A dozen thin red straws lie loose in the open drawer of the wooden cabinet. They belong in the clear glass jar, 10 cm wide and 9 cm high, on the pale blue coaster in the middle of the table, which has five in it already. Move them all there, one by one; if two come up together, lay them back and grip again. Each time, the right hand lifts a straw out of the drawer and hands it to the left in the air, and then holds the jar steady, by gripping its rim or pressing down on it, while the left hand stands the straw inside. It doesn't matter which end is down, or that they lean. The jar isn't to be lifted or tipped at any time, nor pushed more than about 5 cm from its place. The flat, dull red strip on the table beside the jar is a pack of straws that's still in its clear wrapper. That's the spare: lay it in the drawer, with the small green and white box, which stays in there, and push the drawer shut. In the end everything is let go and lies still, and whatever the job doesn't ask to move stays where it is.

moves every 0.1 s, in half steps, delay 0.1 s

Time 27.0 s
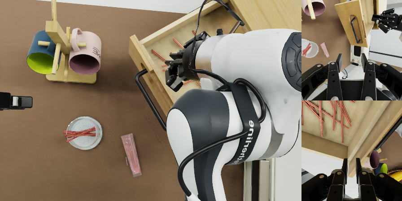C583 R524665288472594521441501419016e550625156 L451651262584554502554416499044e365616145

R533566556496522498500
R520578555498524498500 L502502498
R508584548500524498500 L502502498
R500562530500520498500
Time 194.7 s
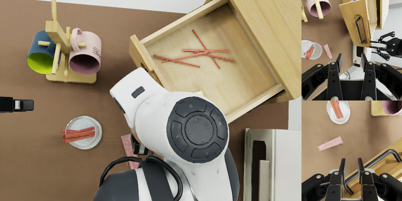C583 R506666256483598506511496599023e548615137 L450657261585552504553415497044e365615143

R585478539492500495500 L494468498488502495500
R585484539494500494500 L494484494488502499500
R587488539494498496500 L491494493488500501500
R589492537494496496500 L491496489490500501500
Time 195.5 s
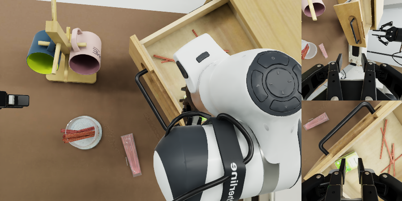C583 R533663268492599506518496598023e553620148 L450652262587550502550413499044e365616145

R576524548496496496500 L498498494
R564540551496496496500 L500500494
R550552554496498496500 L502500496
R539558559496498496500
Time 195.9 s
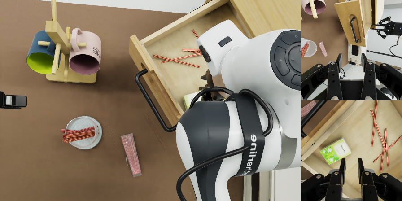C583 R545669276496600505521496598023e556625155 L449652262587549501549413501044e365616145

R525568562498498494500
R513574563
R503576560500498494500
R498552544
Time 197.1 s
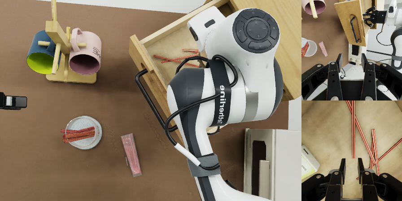C583 R547692291501600505522495597023e556635168 L449652262587550501550413500044e365616145

R504522504
R504524502
R504524500
R504518500
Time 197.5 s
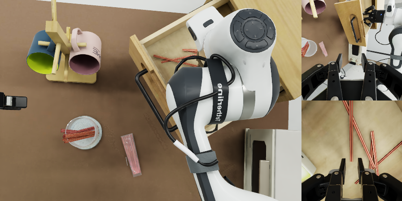C583 R547694292501600505522495597023e556636168 L449652262587550501550413501044e365616145

R504512498
R506508498
R506506498
R506506498
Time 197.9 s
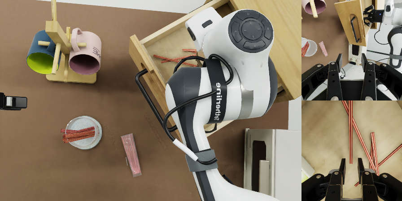C583 R547696292501600505522495597023e556636168 L449652261587550501550413501044e365616144

R504506496
R504504496
R500502498
R500500498
hold
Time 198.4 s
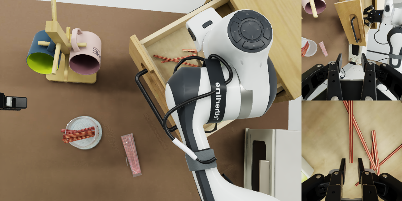C583 R548696292502600505522495597023e556636168 L449652261587550501550413501044e365616144

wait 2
R498508498
R498516498
R498522498
R500526498
R500518498500500502477
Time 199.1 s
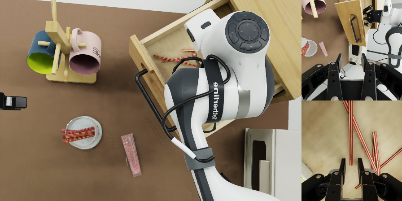C583 R548698292502600505522495597023e556636168 L449652262587550501550413501044e365616144

R500512496500500502477
R500512496498500502478
R500510494498500502494
R499506492
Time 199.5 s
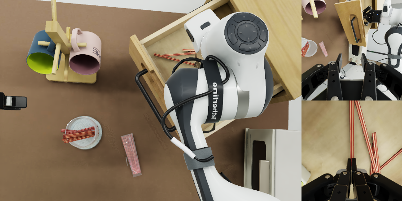C583 R548699292502600505522494597003e556636168 L449652262587550501550413501044e365616144

R499506492
R499506492
R499506492
R499506492
R499506492
R499506492
R501476488
R501448484
R500420474498498504497
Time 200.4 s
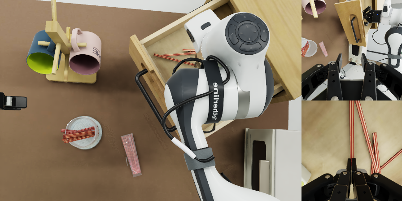C583 R548698292501600505522494597003e556635167 L449652262587550501550413501044e365616144

R499398464496496506497
R501390462497494510497
R501390458497492512497
R499394456497490514497
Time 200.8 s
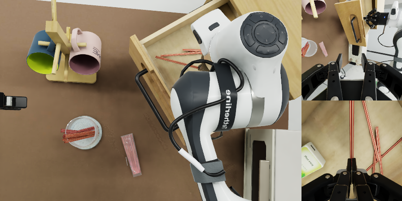C583 R548687287498600505522496598003e556632165 L449652262587550501550413501044e365616144

R496398454497490514497
R493420464497492512497
R479424464499490512497
R465424461497490514497
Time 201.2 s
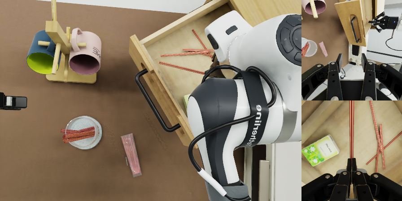C583 R548675282492600504519497598003e557628160 L449652262587550501550413501044e365616144

R454418453497490516497
R465432463497492512497
R453442466499490512497
R439452467499490512497
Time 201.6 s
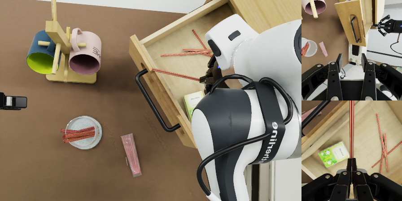C583 R542666276486599504516499599003e557626157 L449652262587550501550413501044e365616144

R421456464497488514497
R439466469497492510497
R433474469497492510497
R425480470497494510497
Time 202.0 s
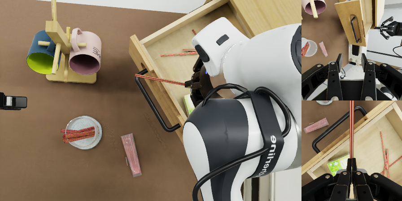C583 R532662273479598503512499599003e556624155 L449652262587550501550413501044e365616144

R411484469497494512497
R428486476499496510497
R424488480501496510497
R421492484503496512497
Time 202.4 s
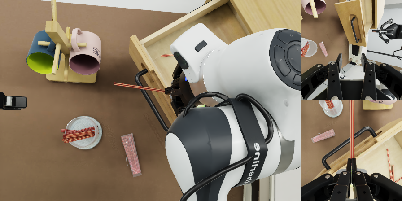C583 R521661269474596500508502600003e554623153 L449652262587550501550413501044e365616144

R410494483503496514497
R429494488503498510497
R427498486503498510497
R421502486503498512497
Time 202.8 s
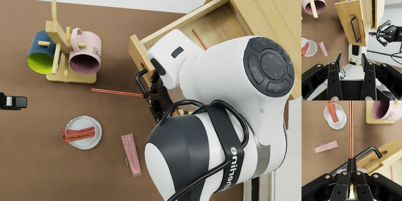C583 R510663267468595499505502600003e552622151 L449652262587550501550413501044e365616144

R411508485503496514497
R429504488503498510497
R429510486503498510497 L510506499
R431512487505498510497 L520512500
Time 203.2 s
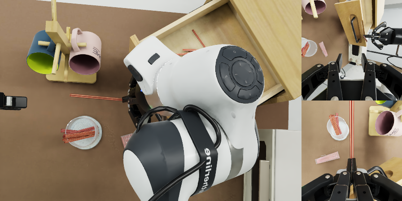C583 R497667265462592498502502600003e551621150 L449652262587550501550413501044e365616144

R431512487505498510497 L526514500
R445506488505498508497 L524514500
R453504490505496508497 L526514502
R459500493505496508497 L527516506
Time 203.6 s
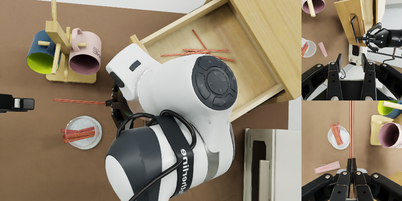C583 R489671263458591498501502600003e550620149 L452654261586550501550414500044e365616144

R463500495505496508497 L527516506
R468498497504496506497 L525516508
R474492498504496504497 L519512509
R482486499506496504497 L517510509
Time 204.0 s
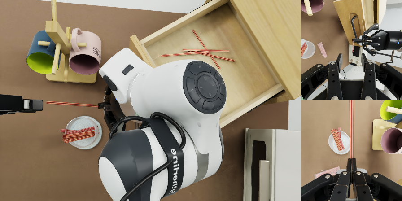C583 R485674262456590498501503600003e549620148 L456656261586551501551414500044e366616145

R486480501506496504497 L517508507
R488478501506496502497 L519508507
R490476501506496502497 L521510506
R490478503504496502497 L519510507
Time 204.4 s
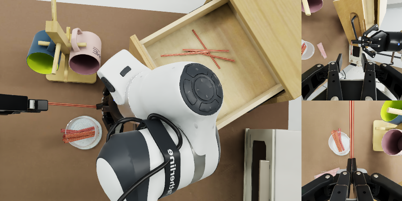C583 R484674262455590498501502600003e549619147 L458658261586551501551414500044e366616146

R490480503504496502497 L515506507
R494486504 L509504507
R496490506 L505500508
R500494506 L505500508
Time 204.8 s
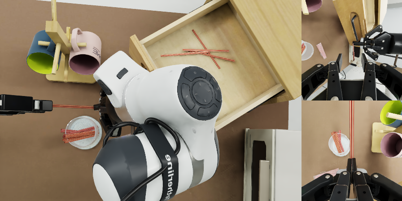C583 R483672261455589499500500600003e549619147 L459659261586551501551414500044e367616146

R500498506 L505500508
R500500504 L505500508
R498502504 L502498506
R498502502 L502496506
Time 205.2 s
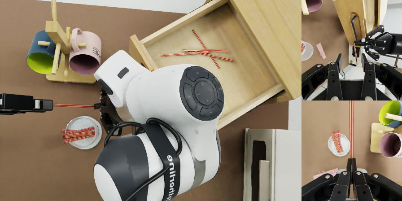C583 R484671262455589500500500600003e549619147 L460659261586550501550414501044e367617146

R498502502 L502496504
L502496504
hold
hold
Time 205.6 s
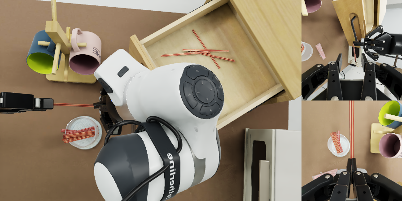C583 R483671262455589500499500600003e549619147 L460659262587550501550413501044e367617147

hold
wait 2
R500500496
hold
hold
